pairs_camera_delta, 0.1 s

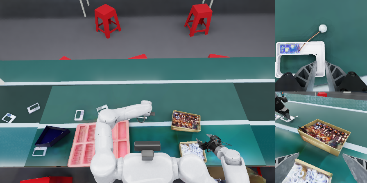R 444 315 1159, -30 -27 91, 93 -30 22, 82. L 72 205 1418, 5 33 94, 99 12 -10, 16. Camera 1316, -2 -56 -83

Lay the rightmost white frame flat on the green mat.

L: position x=+10 y=+8 z=-47 rotation rx=+0.3 ry=-0.5 rz=-0.9 grip=-16
